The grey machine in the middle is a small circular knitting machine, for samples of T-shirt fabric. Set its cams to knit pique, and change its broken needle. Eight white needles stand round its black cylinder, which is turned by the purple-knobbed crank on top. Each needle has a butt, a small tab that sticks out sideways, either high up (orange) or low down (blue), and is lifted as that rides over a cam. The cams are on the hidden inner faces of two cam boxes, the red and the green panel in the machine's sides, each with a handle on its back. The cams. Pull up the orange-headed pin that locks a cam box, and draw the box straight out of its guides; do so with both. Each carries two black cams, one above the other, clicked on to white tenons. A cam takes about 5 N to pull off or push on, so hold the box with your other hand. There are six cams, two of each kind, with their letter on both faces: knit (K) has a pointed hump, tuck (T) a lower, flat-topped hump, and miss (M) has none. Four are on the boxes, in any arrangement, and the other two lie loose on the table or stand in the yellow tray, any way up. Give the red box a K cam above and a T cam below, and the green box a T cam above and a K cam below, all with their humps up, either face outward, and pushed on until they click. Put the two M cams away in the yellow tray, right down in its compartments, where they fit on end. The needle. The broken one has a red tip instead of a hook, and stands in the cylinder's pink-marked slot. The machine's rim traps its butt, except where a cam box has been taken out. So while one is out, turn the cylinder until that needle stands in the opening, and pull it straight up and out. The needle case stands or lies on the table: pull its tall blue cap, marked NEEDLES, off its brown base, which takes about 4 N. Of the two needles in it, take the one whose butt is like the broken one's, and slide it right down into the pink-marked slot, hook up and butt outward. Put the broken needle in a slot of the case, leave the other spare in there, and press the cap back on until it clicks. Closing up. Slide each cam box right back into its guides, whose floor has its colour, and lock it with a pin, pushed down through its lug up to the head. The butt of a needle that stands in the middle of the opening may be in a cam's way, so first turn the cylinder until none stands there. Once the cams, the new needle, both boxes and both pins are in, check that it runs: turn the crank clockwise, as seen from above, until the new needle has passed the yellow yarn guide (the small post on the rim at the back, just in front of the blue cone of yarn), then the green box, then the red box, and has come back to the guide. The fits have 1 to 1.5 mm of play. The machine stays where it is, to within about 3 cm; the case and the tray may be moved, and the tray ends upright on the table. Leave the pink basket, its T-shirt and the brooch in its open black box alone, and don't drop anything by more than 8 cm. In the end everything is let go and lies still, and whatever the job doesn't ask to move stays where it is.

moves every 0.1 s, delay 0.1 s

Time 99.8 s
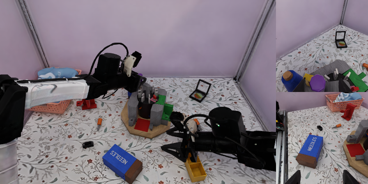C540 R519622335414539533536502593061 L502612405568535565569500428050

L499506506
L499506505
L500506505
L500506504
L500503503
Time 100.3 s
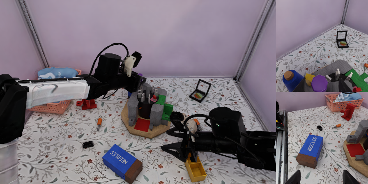C540 R519622335414539533536502593061 L502614406566536566571500429050

hold
L500497500
L500496500
L500496500
L500497500
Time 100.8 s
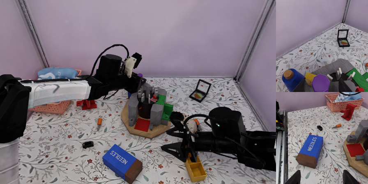C540 R519622335414539533536502593061 L502614406566536566571500430050

L500497500
L500497500
hold
hold
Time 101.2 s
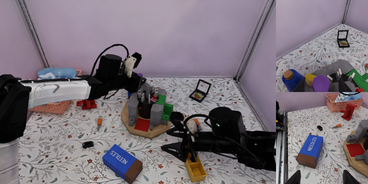C540 R519622335414539533536502593061 L502614407566536566571500430050

L500499500500501499493
L500499500500501499493
L500499499500501499486
L500500499500500500486
L500500499500500500486
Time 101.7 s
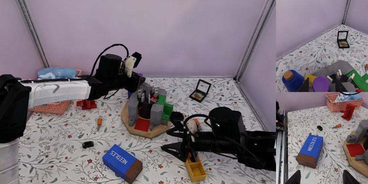C540 R519622335414539533536502593061 L502614407566535567571500430033

L500501499500500500486
L499501499500500500486
L500501499500501500486
L500501498500501500488
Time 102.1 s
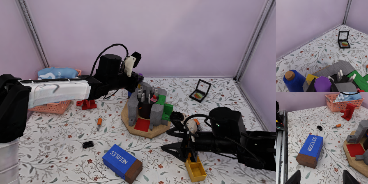C540 R519622335414539533536502593061 L501614407565535567572500430021

L500500498500501500493
L501501498500501500493
L505502503499500501493
L508504508
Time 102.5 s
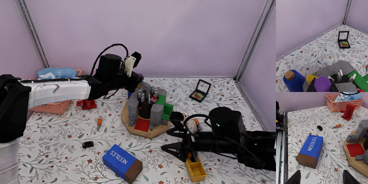C540 R519622335414539533536502593061 L501614407565535567572500430021

L514503511
L519503513
L522503511
L524503507
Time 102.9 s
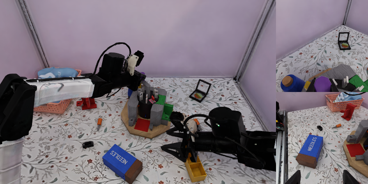C540 R519622335414539533536502593061 L505614410566535567571500430021

L524502503
L522502500499498501490
L519502499
L516501496
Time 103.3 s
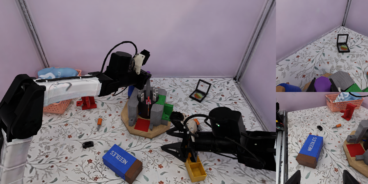C540 R519622335414539533536502593061 L511614411565535567572500430021

L515501495500500500490
L514501493
L516501492
L518500491
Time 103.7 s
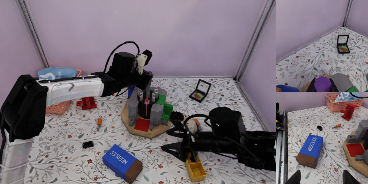C540 R519622335414539533536502593061 L512614411564535568573500432021

L519500490500503500490
L518500490500504500490
L516500490500504500490
L516500491500504500490
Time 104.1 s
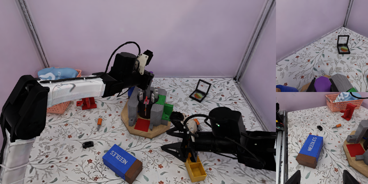C540 R519622335414539533536502593061 L513614411563535569574500432021

L516500491500504500490
L516501491500504500490
L514500491500504500490
L509500493
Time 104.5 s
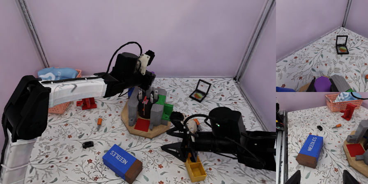C540 R519622335414539533536502593061 L516614410565535568572500431021

L503501496
L500501498
L497501500
L495501502
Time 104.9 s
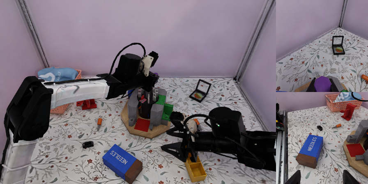C540 R519622335414539533536502593061 L518614408566534566571500429021

L493501504
L493501504
L493501504
L493501504
L492500506
L490500508
L490500508
L491500507
L492500506
L492500506
L491500507
L491500507
L491500506
L492500506
L493500505
L494500504
L494500504
L493500505
L493500505
L493500505
L493500505
L493500505
L494500504
L496500502
L495500504
L493500506500500500490
L491500508
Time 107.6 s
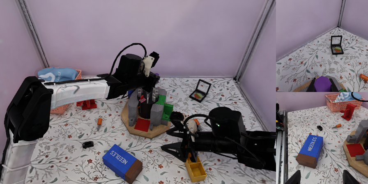C540 R519622335414539533536502593061 L519614407567534565570500428021

L489500510
L489500510
L489500510500497500490
L488500510500496500490
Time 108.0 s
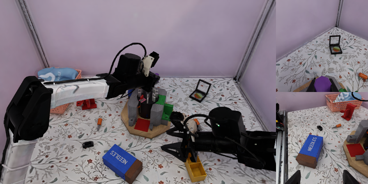C540 R519622335414539533536502593061 L519614407569534564568500426021

L489500510500496500490
L489500510500496500490
L489500510500496500490
L489500510500496500490
L489500510500496500490
L489500510500496500514
L489500510500496500507
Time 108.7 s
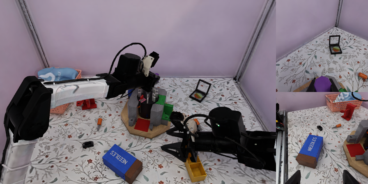C540 R519622335414539533536502593061 L519614407569534563567500426022

L489500510500496500505
L491500507500496500500
L493500505500497500500
L495500504500497500500
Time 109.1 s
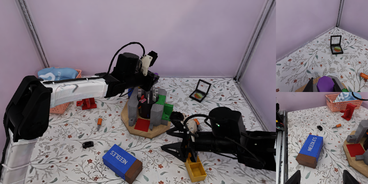C540 R519622335414539533536502593061 L517614409569534564568499427028

L495500503
L496500503
L497500502
L498501501
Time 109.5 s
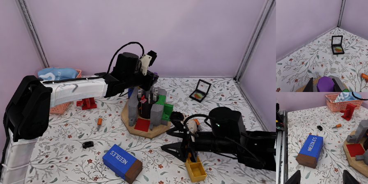C540 R519622335414539533536502593061 L517614409568534565569499428028

hold
hold
hold
hold
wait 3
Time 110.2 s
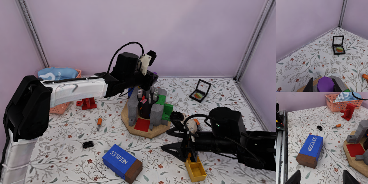C540 R519622335414539533536502593061 L516614410568534565570499428028

hold
hold
L499500499500500501534
L499500499500500501534
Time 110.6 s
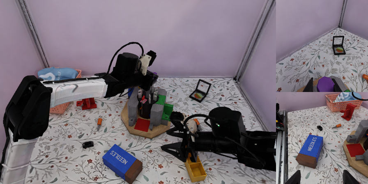C540 R519622335414539533536502593061 L516614410567534566570500429041

L484507481491499502521
L469514462482499503500
L461506447470495501500
L464488442463491497500
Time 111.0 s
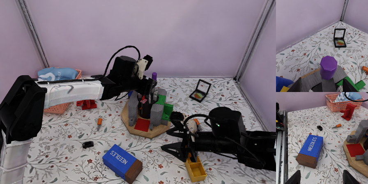C540 R519622335414539533536502593061 L510618404564543564572496431062

L473475443460487493500
L477479441457486492500
L485490444456485491500
L490499445456484491500
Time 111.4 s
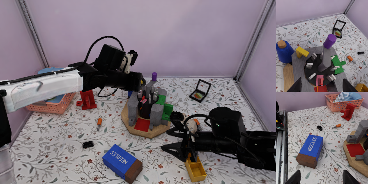C540 R519622335414539533536502593061 L497608390558559556581467451062

L493517447455483492500
L494530450455481494500
L491541450455479496500
L489546450455477499500
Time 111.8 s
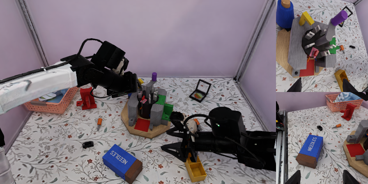C540 R519622335414539533536502593061 L494612380554572544584450480062

L486550447455475502500
L482553444455473505500
L479552443456471508500
L476550442457470510500
